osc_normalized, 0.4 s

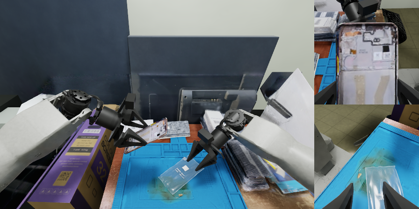R 487 -68 119, -44 71 -55, 84 53 2, 39. L 503 101 244, -2 -86 -51, -100 2 -1, 74. Base. Camera 151 62 586, 84 -1 -55, 0 -100 0

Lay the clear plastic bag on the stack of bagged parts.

[0.047, 0.022, -0.172, -0.246, -0.177, 0.044, 0.24, 0.061, 0.121, 0.057, 0.157, -0.017, -0.031, -0.38, 0.000, 0.000, 0.000]
